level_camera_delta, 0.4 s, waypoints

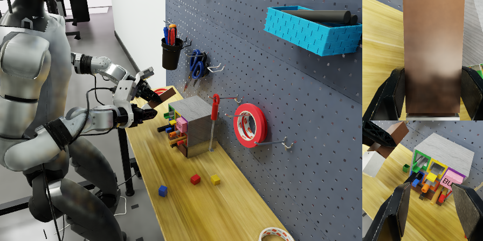R -93 421 691, 57 33 75, 82 -23 -52, 45. L -82 489 875, 81 58 -10, 30 -55 -78, 51. Camera 605, 0 55 84, 100 0 0

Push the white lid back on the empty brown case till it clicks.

R500500500500500500499 L502553558529498546488
